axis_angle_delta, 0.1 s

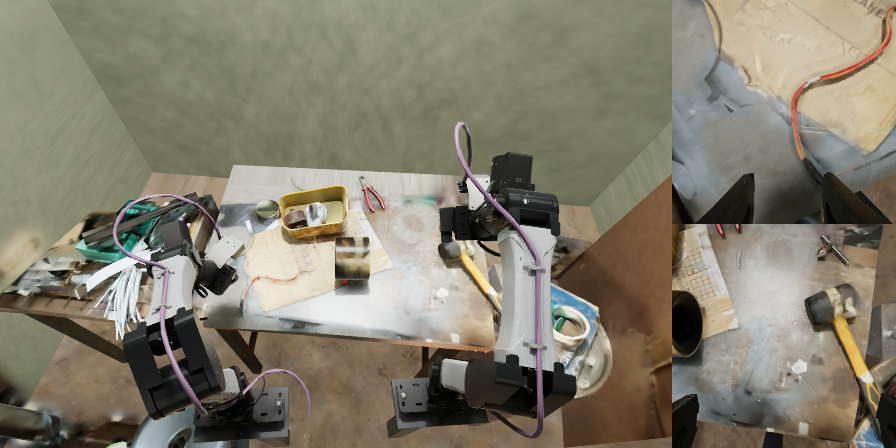R 275 -277 311, 48 0 -88, -2 -100 -1, 90. L 291 269 121, 37 -26 -89, -59 -81 0, 34. Camera -132 20 933, 57 -3 -82, -6 -100 0

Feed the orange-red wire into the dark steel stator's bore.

left position: -0.1 -0.5 -1.4; rotation: -0.39 -0.11 -0.92 4.0; gripper: 3.4
